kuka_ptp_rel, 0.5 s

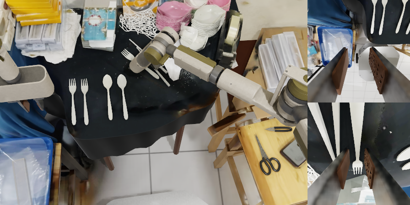R joints -10 95 -41 -100 -59 5, 706 -18 22, 30 27 -91, -68 73 0, 23. L joints -13 53 -83 81 -99 134, 490 290 218, 0 1 -100, 0 -100 -1, 31. Camera 59 17 1119, 40 -5 -91, -13 -99 0

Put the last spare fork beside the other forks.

R: PTP_REL {A1 -0.08, A2 0.73, A3 1.18, A4 -0.02, A5 -0.12, A6 -0.32}
R: GRIP(17.5)
L: GRIP(30.1)
